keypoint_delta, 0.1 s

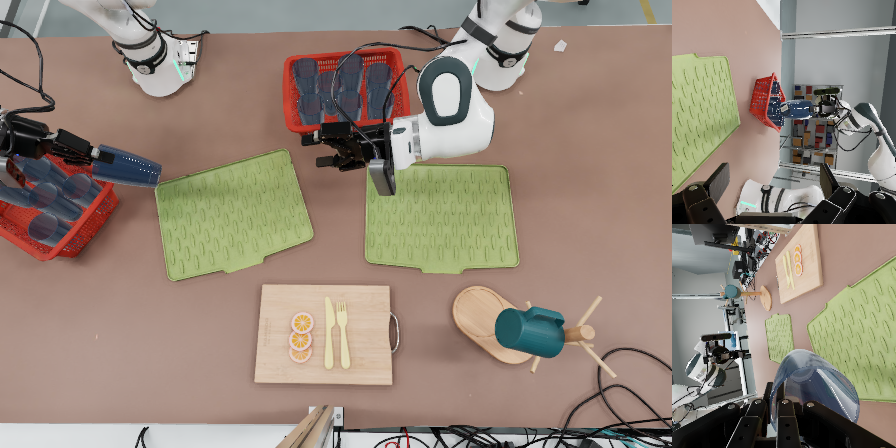R -497 716 422, 89 44 -8, -43 89 11, 8. L -79 716 429, -97 23 2, -23 -97 -2, 90. Camera 1040, -3 93 35, 100 3 0

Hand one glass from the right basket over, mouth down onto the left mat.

R535523492509467511522456508 L467519498506475496484479494
